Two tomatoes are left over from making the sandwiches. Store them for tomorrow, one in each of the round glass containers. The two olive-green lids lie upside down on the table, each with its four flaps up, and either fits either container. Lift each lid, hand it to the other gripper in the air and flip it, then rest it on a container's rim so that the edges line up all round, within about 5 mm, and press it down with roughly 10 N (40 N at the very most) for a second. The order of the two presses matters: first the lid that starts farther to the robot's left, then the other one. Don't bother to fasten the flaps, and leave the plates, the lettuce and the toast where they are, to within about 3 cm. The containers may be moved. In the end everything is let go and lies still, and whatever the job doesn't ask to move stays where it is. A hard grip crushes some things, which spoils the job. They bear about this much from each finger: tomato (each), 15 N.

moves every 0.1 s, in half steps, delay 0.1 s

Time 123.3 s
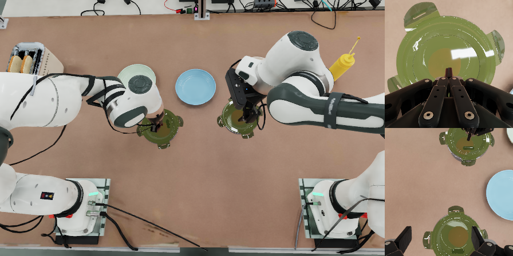C571 R530695332470595493477500597088e636590266 L455740336501600500520500598000e386594284

L494500496
L496500496
hold
hold
hold
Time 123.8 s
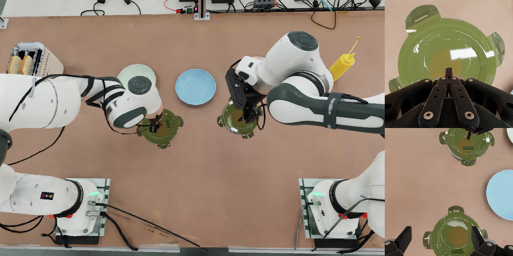C571 R530695332471595493477500597088e636590266 L454740336500600501520499598000e386594283

hold
hold
hold
hold
hold
hold
hold
L500504500
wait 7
L500528500
L502532500
L504534500
L510530500
L512526502
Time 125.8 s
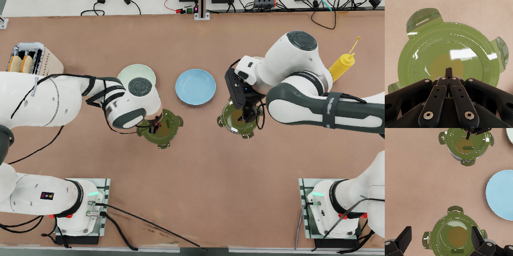C571 R529695332471595493477500597088e635590266 L452742336499600500519500598000e386594285

L512526500e506512532
L512528500
L512530498
L510528496
L510528496
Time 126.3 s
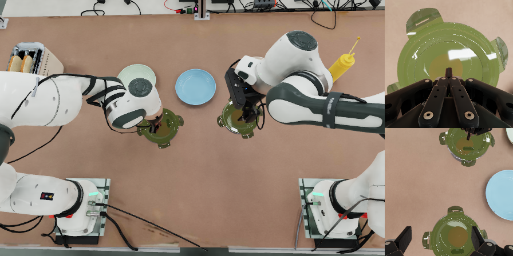C571 R529695332470595493477500597088e635590266 L453743336499600502519498598000e386594285

L510528496
L510530496
L510530496
L510532496
L510532496
L510532494
L510534494
L510534494
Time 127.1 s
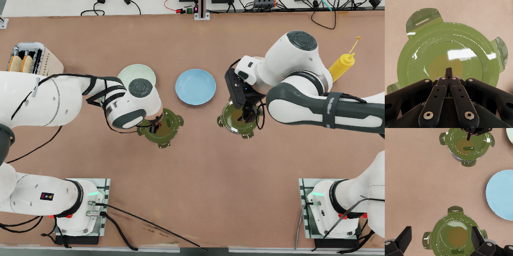C571 R529695332470595493477500597088e635590266 L453743337499600502519498598000e386594285

L510534494
L510532494494502498500
L510532494494502498500
L510532494494502498500
L510532494494502498500
L510534494494502498500
L510534494494502498500
L510534494494502498500
L500500500500500500500
hold
L500498500
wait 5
L500472498
L500446498
L486406500500502500540
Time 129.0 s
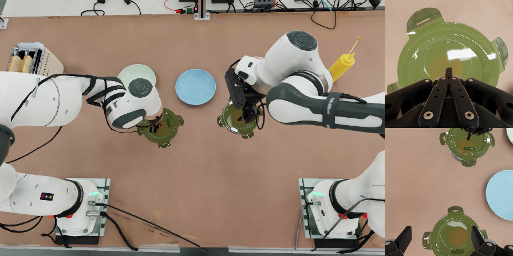C571 R529695332470595493477500597088e635590266 L453742336499600502518499598000e386594283

L472372504504504502540
L440360509506504502540
L412362511508504502540
L390374511508504502540
L376388507508504502540
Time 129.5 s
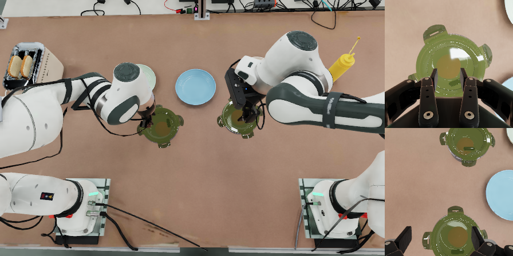C571 R529695332470595493477500597088e635590266 L446722337499600500517500598046e384590261

L378398503506504500537
L384402499504504498524
L398412497502504498512
L410420495
L436438495502504496500
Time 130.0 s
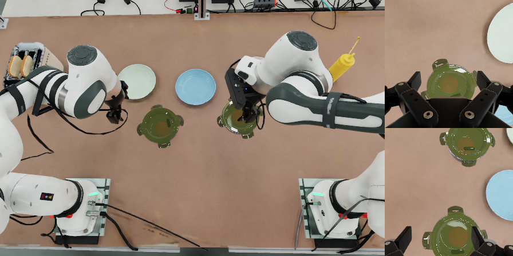C571 R529695332470595493477500597088e635590266 L423704339497600502517499599088e378592238

L454456496502506496500
L472476496
L486488496
L494496498
L496496498
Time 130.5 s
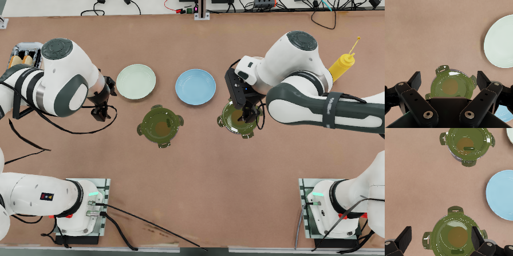C571 R529695332470595493477500597088e635590266 L416697339499600503517497598088e375595230

L498496500
L498496500
L498496500
hold
hold
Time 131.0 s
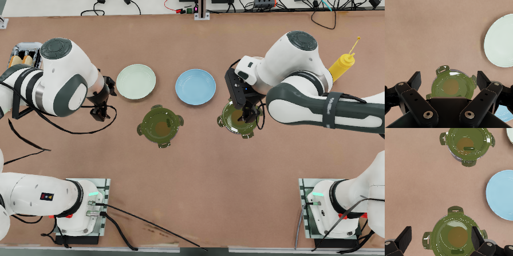C571 R529695332470595493477500597088e635590266 L416697339499600503519498598088e375595230

hold
hold
hold
hold
hold
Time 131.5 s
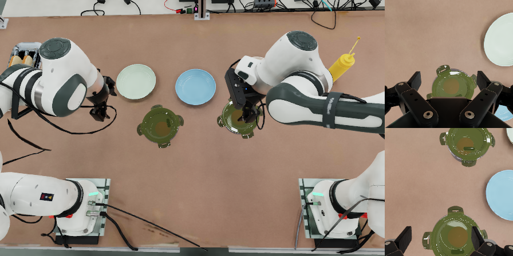C571 R529695332470595493477500597088e635590266 L416697339499600503520497598088e374595230

hold
hold
hold
hold
hold
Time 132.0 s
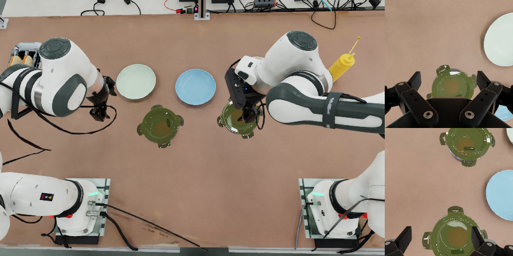C571 R529695332470595493477500597088e635590266 L416697339499600503520497598088e374595229

hold
hold
hold
hold
hold
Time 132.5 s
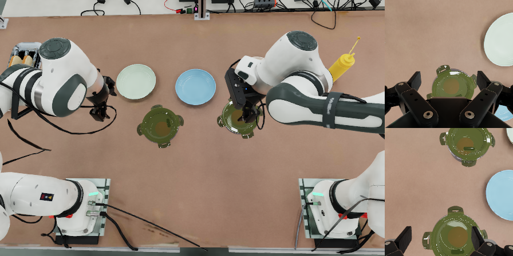C571 R529695332470595493477500597088e635590266 L416697339499600503520497598088e374595229

done
